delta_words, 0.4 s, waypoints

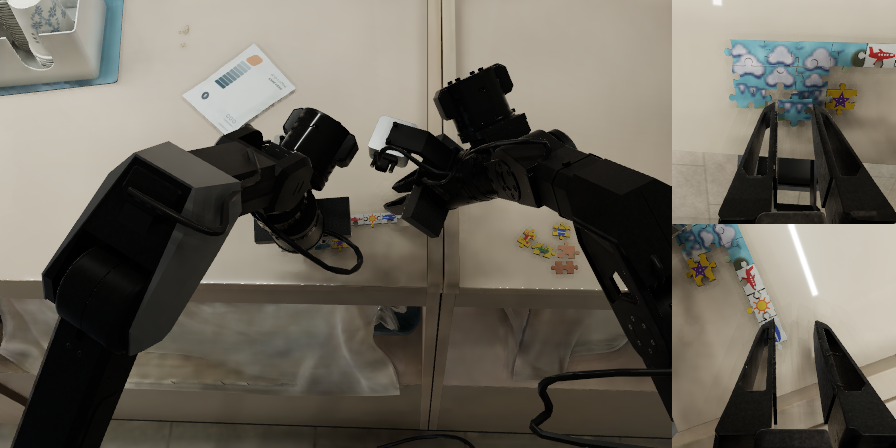R 3 827 443, -60 76 25, 38 -1 93, 20. L -100 834 397, 0 98 21, 100 -1 3, 19. Camera 862, -8 89 44, 100 8 0

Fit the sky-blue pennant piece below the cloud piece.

R left 3 down 10 near 4 tipaway 0 close 1 L left 2 down 3 away 1 tipnear 1 close 5
